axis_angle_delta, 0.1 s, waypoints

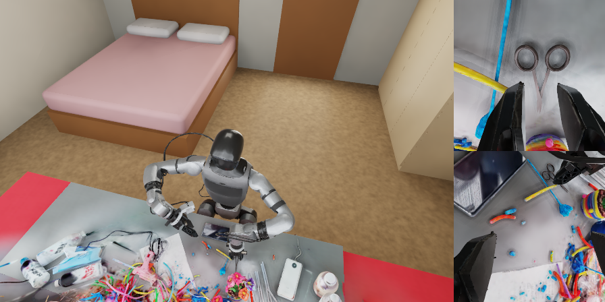R 209 -83 145, -1 71 -70, 66 54 53, 78. L 228 111 31, 16 6 -98, -15 99 4, 26. Camera 664 195 1141, -67 -20 -71, -28 96 0

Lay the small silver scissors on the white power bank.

right position: 0.0 0.0 0.0; rotation: 0.22 -0.76 0.61 0.5; gripper: 8.0
left position: -0.1 0.1 -0.9; rotation: -0.03 -0.20 0.98 1.1; gripper: 2.5
